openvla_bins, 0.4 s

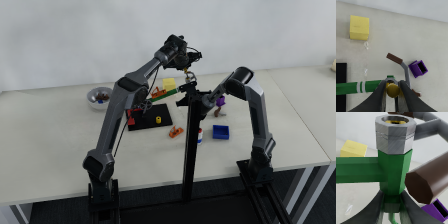R 113 -88 1418, -1 -39 92, 95 -30 -11, 16. L 71 -194 1326, 19 22 96, 95 -28 -12, 12. Camera 1000, 2 -75 -66

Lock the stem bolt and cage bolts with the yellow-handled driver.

128 128 128 128 128 128 0 130 132 132 127 127 129 0
